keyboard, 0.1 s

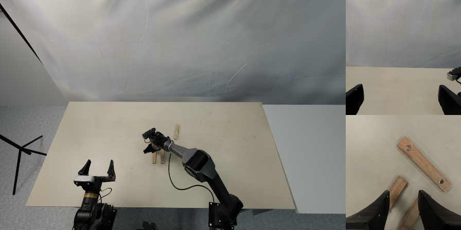R -108 1004 450, -12 96 25, 85 -3 53, 41. L -341 808 284, 3 2 100, 100 -1 -3, 100. Camera 1043, -1 83 56, 100 1 0

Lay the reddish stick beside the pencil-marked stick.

R> d1 f1 w10 q8
